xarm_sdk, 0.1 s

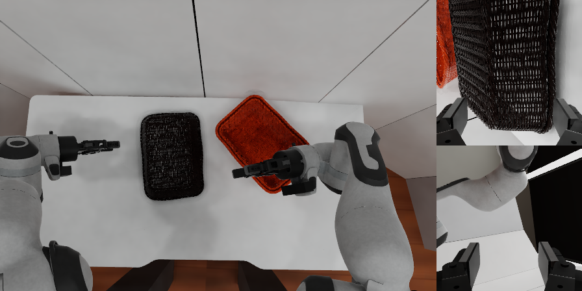R 464 -108 358, -21 87 45, 11 -43 89, 47. L 545 291 127, 18 -81 -55, -2 56 -83, 68. Camera 403 -46 1101, 16 0 -99, 4 -100 0
right.set_servo_cartesian([464.4, -108.4, 357.9, 63.5, -0.2, -166.4])
right.set_gripper_position(473)
left.set_servo_cartesian([545.4, 290.9, 127.1, -123.6, 4.7, -170.6])
left.set_gripper_position(683)

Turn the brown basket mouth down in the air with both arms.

right.set_servo_cartesian([464.4, -108.4, 357.7, 63.5, -0.2, -166.4])
left.set_servo_cartesian([534.5, 297.5, 126.7, -125.0, 6.0, -174.6])
left.set_gripper_position(679)
